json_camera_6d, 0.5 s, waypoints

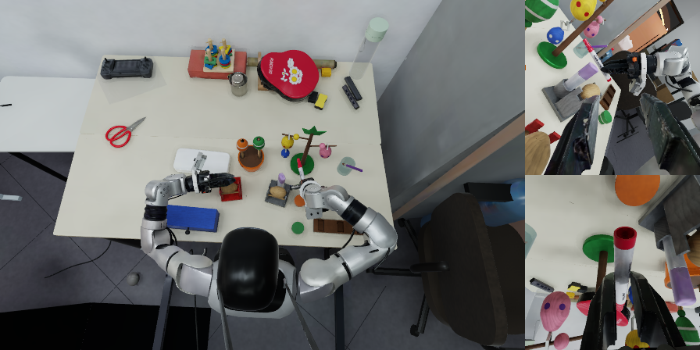R 138 29 937, -3 -18 98, -98 20 1, 13. L -96 10 866, 99 -13 9, 12 27 -95, 36. Camera 1004, 0 -35 -94
{"right": {"position": [0.138, 0.029, 0.937], "rotation": [0.201, 0.962, 0.182, -0.979, 0.203, 0.006], "gripper": 0.013}, "left": {"position": [-0.096, 0.010, 0.866], "rotation": [-0.103, -0.952, -0.287, 0.122, 0.274, -0.954], "gripper": 0.036}}

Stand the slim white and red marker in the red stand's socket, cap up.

{"right": {"position": [0.037, 0.022, 0.886], "rotation": [0.574, 0.669, 0.473, -0.783, 0.617, 0.077], "gripper": 0.000}, "left": {"position": [-0.090, 0.011, 0.867], "rotation": [-0.091, -0.952, -0.294, 0.112, 0.283, -0.952], "gripper": 0.036}}
